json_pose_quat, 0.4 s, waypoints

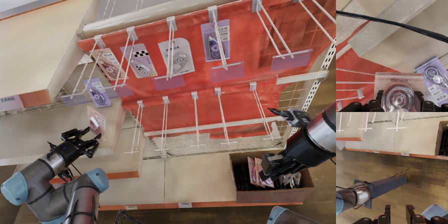R 179 -123 913, -11 50 -86, 11 -85 -51, 26. L 396 464 894, 83 -25 -49, 47 79 40, 50. Camera -1 -4 1478, 59 21 -78, 1 -97 -26
{"right": {"position": [0.179, -0.123, 0.913], "rotation": [0.262, -0.962, -0.070, 0.040], "gripper": 0.026}, "left": {"position": [0.396, 0.464, 0.894], "rotation": [0.504, 0.324, 0.800, 0.045], "gripper": 0.050}}

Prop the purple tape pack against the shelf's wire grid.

{"right": {"position": [0.178, -0.123, 0.913], "rotation": [0.263, -0.961, -0.070, 0.041]}, "left": {"position": [0.380, 0.490, 0.896], "rotation": [0.507, 0.261, 0.821, 0.032], "gripper": 0.026}}
